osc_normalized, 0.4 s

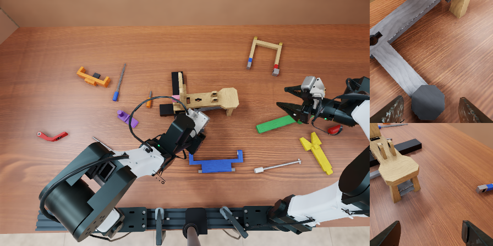R 355 -282 140, 51 75 -42, 84 -55 3, 56. L 282 -20 27, 47 -54 -70, -67 -74 11, 49. Camera 62 30 787, 31 0 -95, -1 -100 0

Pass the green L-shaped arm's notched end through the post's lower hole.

[-0.229, -0.045, -0.011, -0.051, 0.105, -0.429, -0.19, -0.084, 0.098, 0.118, -0.018, -0.006, 0.002, -0.05]
